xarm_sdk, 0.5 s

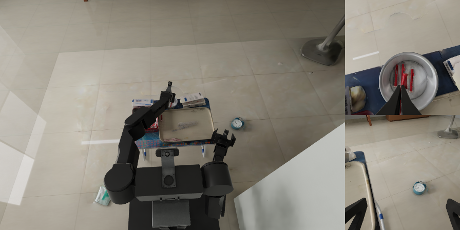R 388 -371 86, 88 -38 -30, -40 -92 0, 99. L 685 -6 114, 59 -7 -80, -24 -97 -9, 1. Camera -197 -27 1294, 52 0 -85, -4 -100 -2
right.set_servo_cartesian([387.8, -371.4, 86.5, -179.2, -72.7, -24.2])
right.set_gripper_position(842)
left.set_servo_cartesian([685.2, -6.0, 113.7, -173.9, -36.0, -17.4])
left.set_gripper_position(9)

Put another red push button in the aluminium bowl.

right.set_servo_cartesian([387.8, -371.2, 86.4, -179.3, -72.7, -24.2])
left.set_servo_cartesian([689.4, -11.9, 66.2, -178.3, -39.5, -16.7])
left.set_gripper_position(0)
